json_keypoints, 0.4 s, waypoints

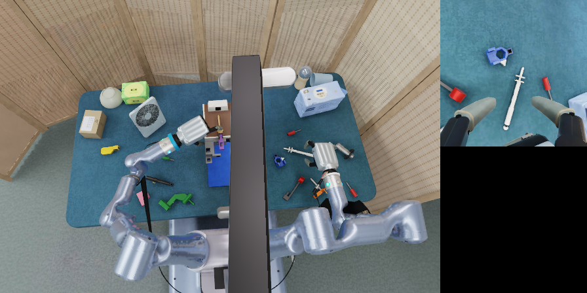R 331 -351 187, 36 33 -87, 93 -5 36, 39, tips 3 69 132, 5 130 140, -7 87 84, -25 86 81, -44 91 80. L 418 27 239, 13 -60 -79, 31 -73 61, 92, tips -1 41 137, -2 150 145, 11 83 87, 29 84 82, 48 90 80. Camera -38 22 1253, 37 -2 -93, -8 -100 -1
{"right": {"points": [288.5, -390.3, 291.5, 303.7, -349.4, 175.8, 358.8, -352.2, 197.2], "thumb": [3.3, 68.8, 132.2], "index": [5.1, 130.1, 139.6], "middle": [-6.9, 86.8, 83.8], "ring": [-25.1, 86.2, 80.7], "little": [-44.3, 91.0, 80.2]}, "left": {"points": [402.3, 98.7, 333.9, 435.2, -14.3, 273.2, 400.9, 67.8, 205.1], "thumb": [-1.4, 40.8, 136.6], "index": [-1.7, 149.7, 144.8], "middle": [11.1, 82.8, 87.0], "ring": [29.0, 83.6, 82.3], "little": [47.7, 89.6, 80.0]}}

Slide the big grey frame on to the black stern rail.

{"right": {"points": [288.3, -390.2, 291.3, 301.5, -349.2, 174.8, 361.0, -352.2, 198.1], "thumb": [3.3, 69.6, 132.1]}, "left": {"points": [401.2, 86.1, 332.4, 434.2, -29.2, 273.3, 398.6, 57.5, 201.8], "thumb": [-1.4, 41.4, 136.8], "index": [-1.6, 149.3, 144.9]}}
